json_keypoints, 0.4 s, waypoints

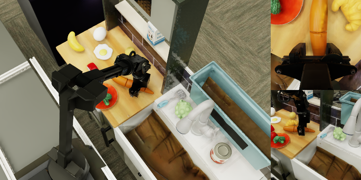R 305 110 163, 0 2 -100, 84 54 1, 40. Camera 45 -243 993, 27 37 -89, 81 -59 0
{"arm": {"points": [305.8, 107.6, 282.7, 280.0, 93.4, 162.5, 330.9, 126.0, 163.0]}}

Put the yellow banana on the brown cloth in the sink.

{"arm": {"points": [296.1, 137.1, 326.2, 264.6, 126.8, 205.9, 326.1, 156.7, 206.6]}}
